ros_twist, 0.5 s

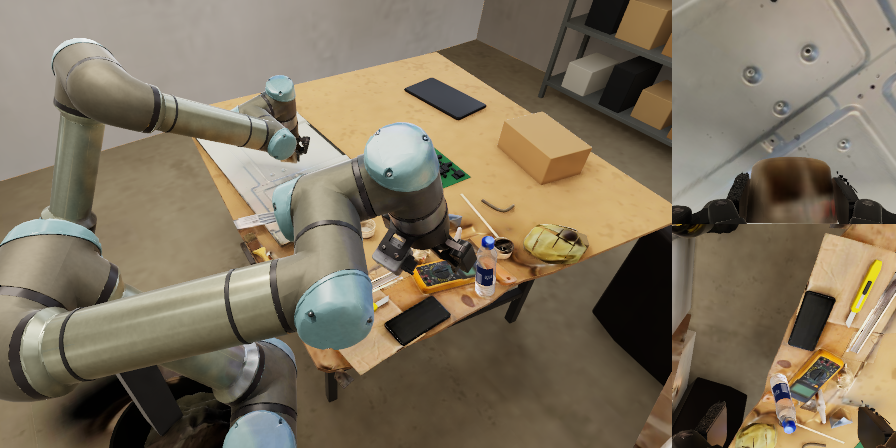R 368 -356 425, 46 0 -89, -1 100 0, 88. L 699 342 117, 24 23 -94, -58 81 5, 58. Camera -129 -574 993, 54 47 -69, 65 -76 0

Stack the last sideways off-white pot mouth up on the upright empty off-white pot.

right_twist: {linear: {x: 0.000, y: 0.000, z: 0.000}, angular: {x: 0.00, y: 0.00, z: 0.00}}
right_gripper: {position: 0.088}
left_twist: {linear: {x: 0.009, y: -0.399, z: -0.032}, angular: {x: 0.52, y: -0.67, z: -0.13}}
left_gripper: {position: 0.018}
